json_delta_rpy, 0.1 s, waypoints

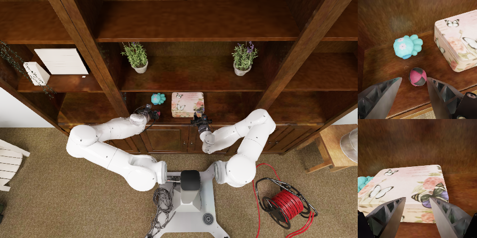R 482 -82 127, 93 14 -35, 10 -98 -15, 38. L 493 242 154, 72 -17 -68, -32 -94 -10, 37. Camera -187 41 1264, 49 1 -87, 0 -100 -1

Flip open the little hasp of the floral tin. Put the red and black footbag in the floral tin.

{"right": {"position": {"x": -6.2, "y": 22.1, "z": -28.8}, "rotation": {"roll": -3.1, "pitch": -3.3, "yaw": 2.0}}, "left": {"position": {"x": 0.7, "y": -5.2, "z": -32.7}, "rotation": {"roll": -2.4, "pitch": 1.1, "yaw": 4.4}, "grip": 0.44}}
